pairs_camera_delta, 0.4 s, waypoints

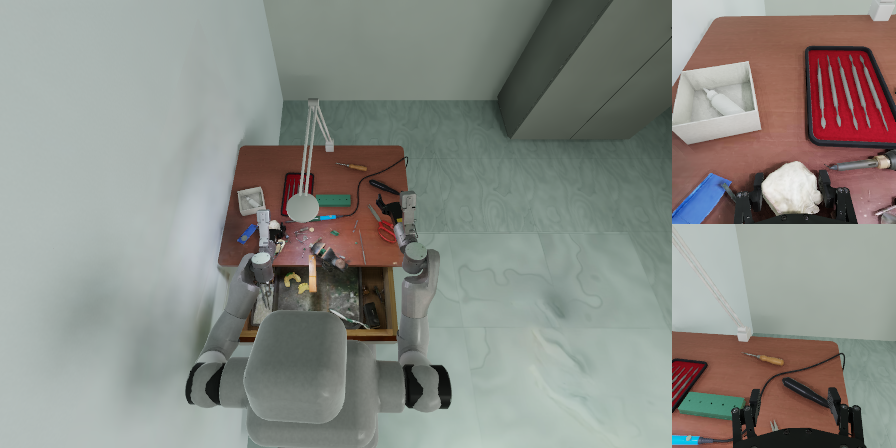R 188 -92 1061, -14 -76 64, 99 -13 6, 70. L -247 10 1236, -4 -52 85, 100 -5 1, 58. Camera 1140, -1 -43 -90

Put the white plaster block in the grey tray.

L: position x=+1 y=-3 z=-13 grip=-40
